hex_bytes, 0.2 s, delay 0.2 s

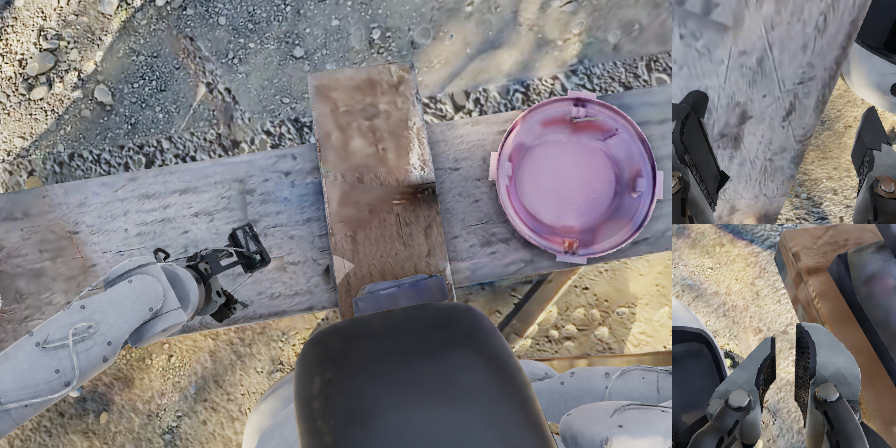R 101 1211 -20, -83 47 31, 20 -26 95, 10. L -171 1106 82, 30 94 17, 49 0 -87, 75. Camera 1247, 0 99 16, 100 0 0

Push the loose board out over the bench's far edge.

800846816800800800E9D8008008008008008005E9
